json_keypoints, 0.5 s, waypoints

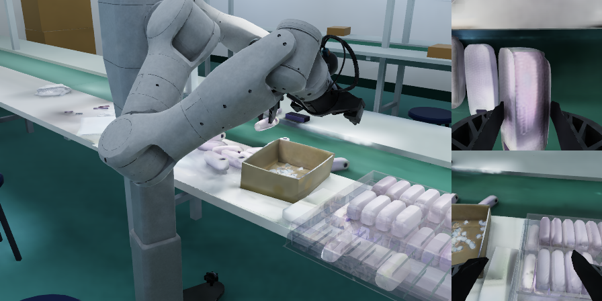R 252 -403 287, 74 30 -60, 38 -92 1, 82. L 488 188 78, 2 -6 -100, -26 96 -6, 44. Camera -390 -1051 557, 46 81 -36, 87 -50 0
{"right": {"points": [162.8, -438.8, 358.9, 232.4, -355.3, 286.8, 271.4, -449.8, 287.6]}, "left": {"points": [486.3, 195.2, 197.7, 480.0, 219.0, 76.0, 496.9, 156.9, 80.0]}}

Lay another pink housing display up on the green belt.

{"left": {"points": [465.7, 263.7, 153.6, 484.9, 200.0, 50.9, 494.5, 166.6, 84.9]}}
